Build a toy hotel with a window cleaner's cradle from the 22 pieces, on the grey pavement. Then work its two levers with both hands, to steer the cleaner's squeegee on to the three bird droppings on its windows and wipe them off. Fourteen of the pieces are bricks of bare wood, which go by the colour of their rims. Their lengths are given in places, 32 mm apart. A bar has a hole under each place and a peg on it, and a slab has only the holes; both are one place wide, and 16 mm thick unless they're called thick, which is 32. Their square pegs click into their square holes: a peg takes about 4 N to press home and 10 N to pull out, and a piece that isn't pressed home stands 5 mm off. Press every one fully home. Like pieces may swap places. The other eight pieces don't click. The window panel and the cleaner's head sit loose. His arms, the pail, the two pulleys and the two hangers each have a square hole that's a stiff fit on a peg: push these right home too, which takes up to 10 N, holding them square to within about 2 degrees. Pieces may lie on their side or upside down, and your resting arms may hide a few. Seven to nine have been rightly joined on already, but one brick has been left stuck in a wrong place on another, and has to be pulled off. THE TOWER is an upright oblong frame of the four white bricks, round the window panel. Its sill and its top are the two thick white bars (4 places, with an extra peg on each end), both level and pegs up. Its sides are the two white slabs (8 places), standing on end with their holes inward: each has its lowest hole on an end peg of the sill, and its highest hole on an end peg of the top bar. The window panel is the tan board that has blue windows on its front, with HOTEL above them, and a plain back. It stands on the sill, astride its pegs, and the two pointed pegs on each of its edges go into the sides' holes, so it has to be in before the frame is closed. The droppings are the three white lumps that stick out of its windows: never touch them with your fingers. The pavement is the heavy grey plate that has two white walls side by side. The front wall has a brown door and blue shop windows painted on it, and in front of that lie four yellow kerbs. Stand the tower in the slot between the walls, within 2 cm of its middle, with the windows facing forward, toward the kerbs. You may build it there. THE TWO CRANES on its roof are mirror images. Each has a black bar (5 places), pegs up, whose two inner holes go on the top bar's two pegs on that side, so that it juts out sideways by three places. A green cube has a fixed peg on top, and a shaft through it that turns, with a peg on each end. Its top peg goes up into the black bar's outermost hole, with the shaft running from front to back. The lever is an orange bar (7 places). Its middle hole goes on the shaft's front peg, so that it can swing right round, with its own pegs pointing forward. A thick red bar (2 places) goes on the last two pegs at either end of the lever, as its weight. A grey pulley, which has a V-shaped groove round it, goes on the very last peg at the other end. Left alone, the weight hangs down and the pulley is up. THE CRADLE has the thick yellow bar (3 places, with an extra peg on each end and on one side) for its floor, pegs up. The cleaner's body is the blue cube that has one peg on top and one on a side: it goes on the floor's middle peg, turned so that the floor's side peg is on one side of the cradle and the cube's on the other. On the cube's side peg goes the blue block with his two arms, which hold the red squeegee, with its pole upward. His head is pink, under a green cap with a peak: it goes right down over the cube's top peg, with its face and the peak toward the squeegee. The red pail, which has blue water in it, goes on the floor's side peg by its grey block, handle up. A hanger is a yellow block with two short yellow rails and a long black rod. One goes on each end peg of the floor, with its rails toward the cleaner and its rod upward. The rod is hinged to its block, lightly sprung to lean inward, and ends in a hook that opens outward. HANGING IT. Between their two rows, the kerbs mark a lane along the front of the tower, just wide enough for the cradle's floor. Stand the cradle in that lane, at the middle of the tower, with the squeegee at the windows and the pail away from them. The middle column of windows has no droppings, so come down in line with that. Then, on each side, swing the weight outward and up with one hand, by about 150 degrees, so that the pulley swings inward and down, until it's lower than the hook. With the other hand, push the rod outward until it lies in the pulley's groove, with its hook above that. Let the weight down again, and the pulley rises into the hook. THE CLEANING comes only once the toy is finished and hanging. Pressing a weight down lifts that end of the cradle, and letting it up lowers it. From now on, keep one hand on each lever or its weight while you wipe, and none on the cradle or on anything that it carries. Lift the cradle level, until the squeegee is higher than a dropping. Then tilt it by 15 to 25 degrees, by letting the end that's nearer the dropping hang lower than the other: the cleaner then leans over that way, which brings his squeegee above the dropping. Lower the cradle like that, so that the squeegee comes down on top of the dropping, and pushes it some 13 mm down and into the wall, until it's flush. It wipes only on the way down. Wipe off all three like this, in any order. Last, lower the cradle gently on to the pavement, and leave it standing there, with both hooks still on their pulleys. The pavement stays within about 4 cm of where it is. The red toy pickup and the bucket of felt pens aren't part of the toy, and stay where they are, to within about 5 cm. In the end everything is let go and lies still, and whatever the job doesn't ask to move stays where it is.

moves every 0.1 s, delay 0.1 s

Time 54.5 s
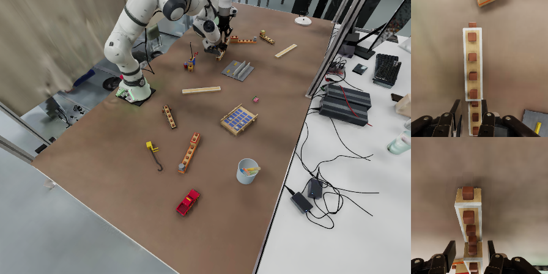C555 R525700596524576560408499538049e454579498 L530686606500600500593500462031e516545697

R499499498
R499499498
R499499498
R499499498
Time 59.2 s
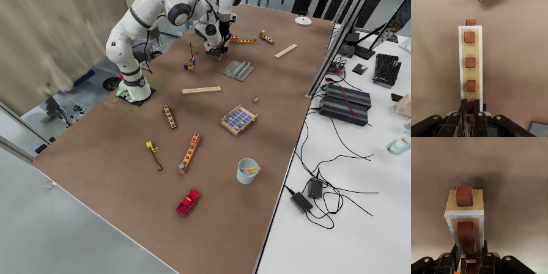C555 R528709602524577560407499538032e458587504 L530695607500600500593500462013e518547690

L501501496
L501501496
L501501496
L501501496
L501501496
L501501496
L501501496
L501501497
L501501497
L501501497
L501501497
L501501497
R499502500 L501501497
R498505499 L501501497
R498508499499500500490 L501499495
R497510498e502504502 L501496494499500499490
R496513497498499501490 L501494493
R495515496 L501491492
R495515496e503506503 L501489491498499499490
R495515496e503507501 L502486490
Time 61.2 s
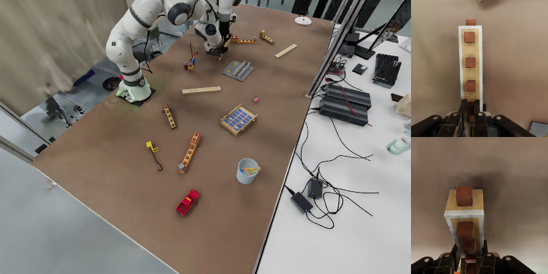C555 R528709602524577559408500538032e457587505 L530695607500600500592500462014e518547690

R495515496 L502484490
R495515496 L501481490
R495515496 L501479492
R494515496 L500478495499499500490
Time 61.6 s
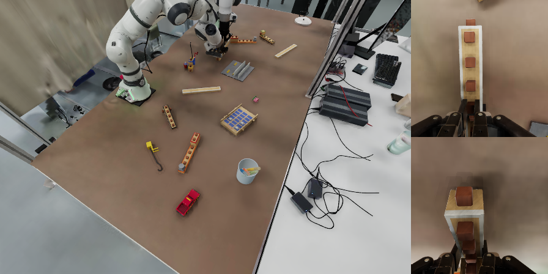C555 R528709602524577559408500538032e457587505 L531695607500600500592500462014e518547690

R494515496 L499476497
R494516496 L499474497
R494516496 L499472497
R494516496 L499472497
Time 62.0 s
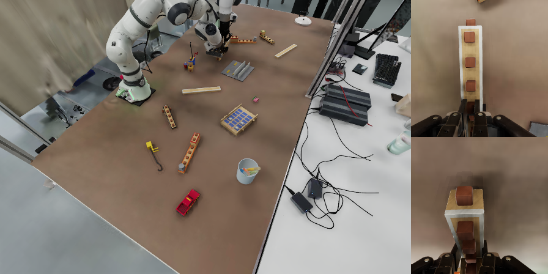C555 R528709602524577559408500538032e457587505 L531695607500600501592501462014e518547690

R493516495 L499473497
R493516495 L499473496
R493517495 L498473496
R493517495 L498473496
R493517495 L498474496
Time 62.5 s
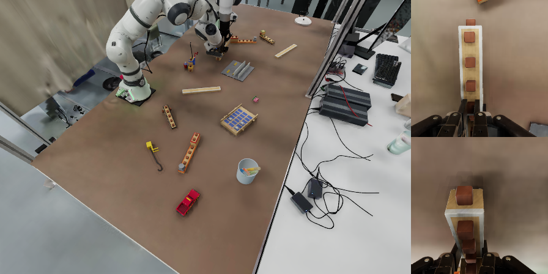C555 R528708602524577559407500538032e457587505 L531695608500600502593501462014e518547690

R493517495 L498474496
R492519493 L498477495
R491521491498500502490 L498480494
R491516494 L497491499
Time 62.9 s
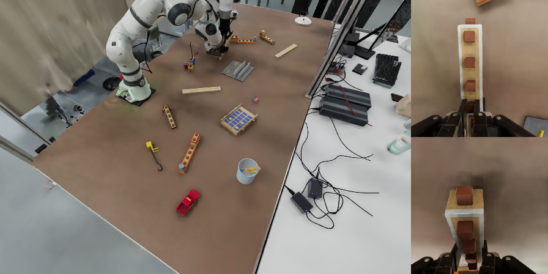C555 R529709603525577559408500538032e457587505 L531689606500600499592499462014e517546694

R491515494 L497506508
R491515494 L498517510504499501490
R491515494 L499519509504499501490
R491515494 L500515505503500501490
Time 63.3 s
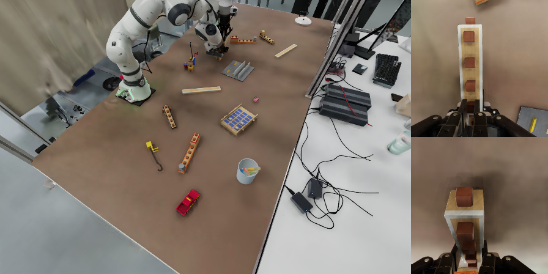C555 R529709603525577559408500538032e458587505 L530686607500600498593499462014e516545698

R491515494 L501510500
R491515494 L501504497
R491515494 L502500494
R491515494 L502498493
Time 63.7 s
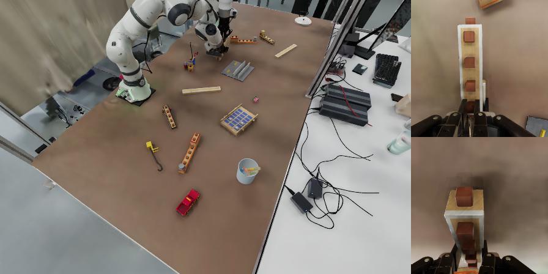C555 R529709603525577559408500538032e458587505 L530689608499600501593501462014e517545695

R491515494 L502497494
R491515494 L502498496
R491515494 L502500498
R491515494 L501501500
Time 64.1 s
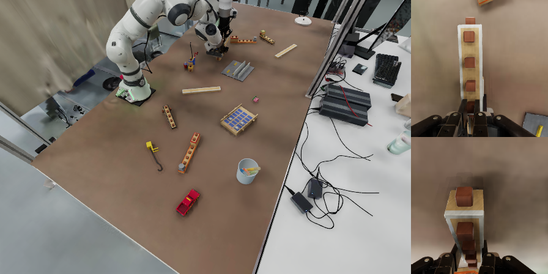C555 R529709603525577559408500538032e458587505 L530688606500600500593500462014e517545695

R491515494
R491515494
R491515494
R491515494
R491515494
R495507497
R499500500500500500490
R499500500500500500514e500499500
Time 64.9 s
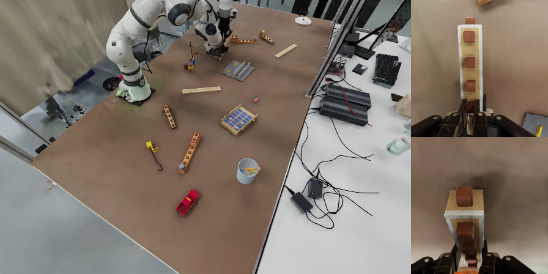C555 R529709603525577559408500538032e458587505 L530688606500600500593500462014e517545695

R499500499500500500514
R499500499500500500514
R500498499500500500508
R501495500
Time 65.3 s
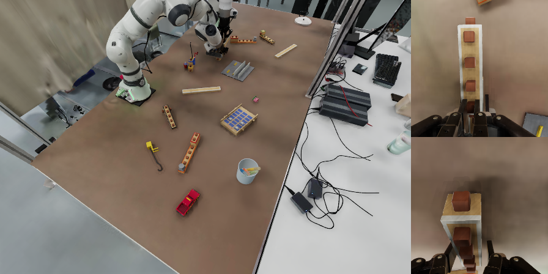C555 R528710603524577559408499538046e458588505 L530688606500600500593500462014e517545695

R502493500
R501493500
R500494499
R499495498
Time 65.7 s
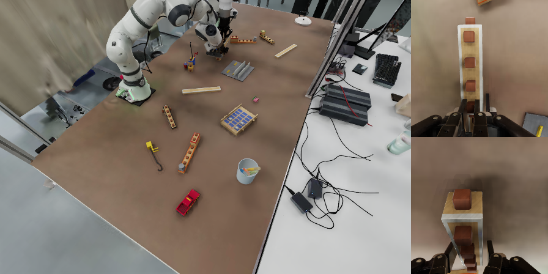C555 R529710603525577559408500539046e458588505 L530688606500600500593500462014e517545695

R498496498
R498497498
R497498497
R497499497
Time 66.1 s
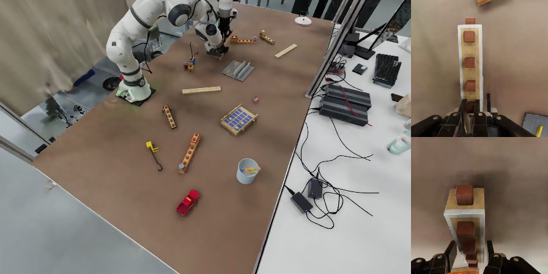C555 R529709603525577559408500539046e458588505 L530688606500600500593500462014e517545695

R495496494
R494493492
R493486488
R492481484
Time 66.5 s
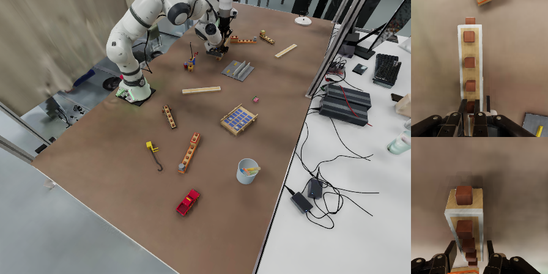C555 R528708602525577559408500539046e457586505 L530688606500600500593500462014e517545695

R493484485
R494488489
R494494495
R494497499
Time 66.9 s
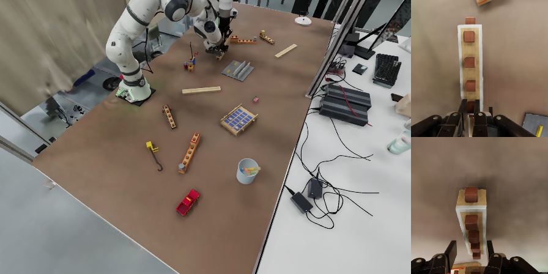C555 R528704598526578557408502540046e455582503 L530688606500600500593500462014e517545695

R495499501
R496498502
R498498501
hold
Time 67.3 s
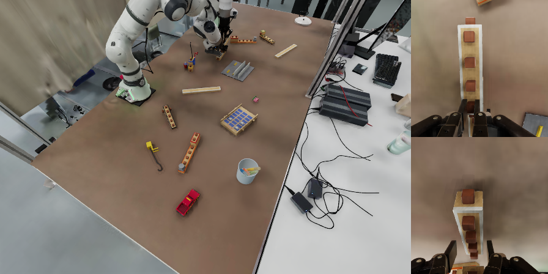C555 R527704598525577558408501539046e455581502 L530688606500600500593500462014e517545695

hold
hold
hold
R499501502
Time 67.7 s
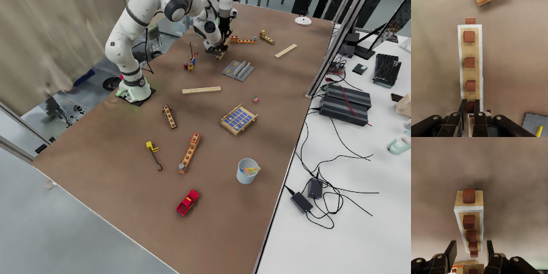C555 R527703598525577559408500538046e455581501 L530688606500600500593500462014e517545695

hold
hold
R501502500
R501502500
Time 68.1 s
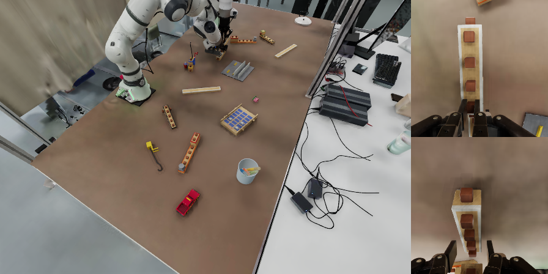C555 R526703598524577559408500538046e455581501 L530688606500600500593500462014e517545695

R498492493 L513498499
R495482486 L525496498500501500490
R495471485499497496500 L538494496
R495461485497495494500 L546492494500502500490
R494455487497493492500 L548492493500503500490
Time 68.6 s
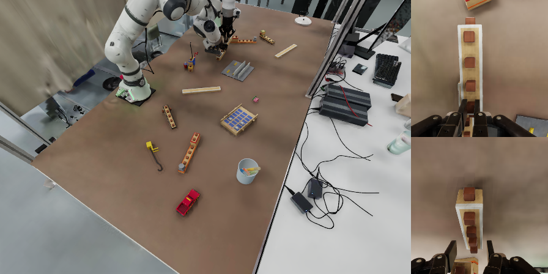C555 R526700596525576559407501537046e453578500 L538687606500600499592500461014e518545695

R493451491496490490500 L546493487501504501490
R492449493495488489500 L543494481502504501490
R493450493494487488500 L540496475503504501490
R494453490494487488500 L529500464503504501490
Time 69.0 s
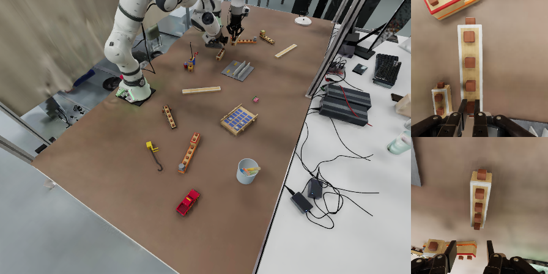C555 R526686596528575560405512530046e446569498 L552684604500600497591498458014e521546694

R495457486493486488500 L520503456503504502490
R495461483493486488500 L513505450503504502490
R495468476493486487500 L506507446503504502490
R495474470493487487500 L500508445503503502490
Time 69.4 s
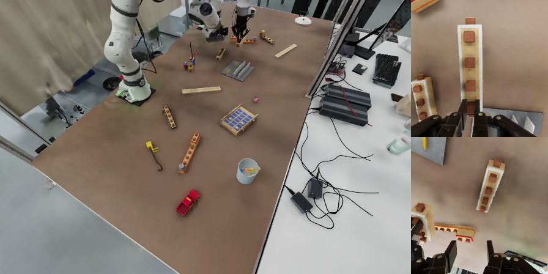C555 R526674594530574560405525517046e438562497 L559682593500600496589498455014e524548687

R494479467493487488500 L495508444503503502490
R495486475495491492500 L493508457503502502490
R494490471496491492500 L492508457503502502490
R493492467495490490500 L493507456503502502490
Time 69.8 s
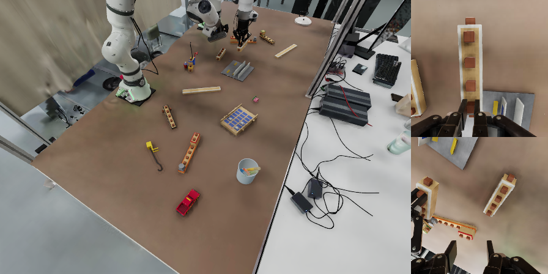C555 R526669585532574559407537503046e433557492 L560683578500600496588499452014e527554676

R493493460495489489500 L493506450503502502490
R496493468496491491500 L494506460503501501490
R496493466496491491500 L493508458503501501490
R495493465495490490500 L493508456503501501490
